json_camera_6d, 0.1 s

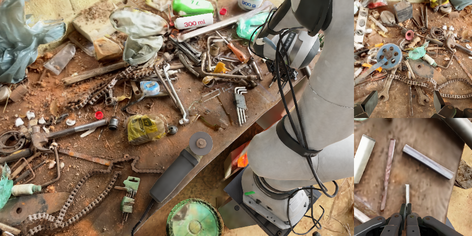R 402 -162 1121, 0 41 91, 80 55 -25, 6. L -462 282 502, -31 5 95, 70 -66 27, 89. Camera 970, 0 -41 -91
{"right": {"position": [0.402, -0.162, 1.121], "rotation": [0.600, -0.732, 0.323, 0.800, 0.547, -0.248], "gripper": 0.006}, "left": {"position": [-0.462, 0.282, 0.502], "rotation": [-0.639, -0.750, -0.173, 0.702, -0.660, 0.267], "gripper": 0.089}}

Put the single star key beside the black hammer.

{"right": {"position": [0.402, -0.162, 1.121], "rotation": [0.602, -0.730, 0.325, 0.799, 0.548, -0.247], "gripper": 0.000}, "left": {"position": [-0.462, 0.282, 0.502], "rotation": [-0.639, -0.750, -0.173, 0.702, -0.660, 0.267], "gripper": 0.089}}
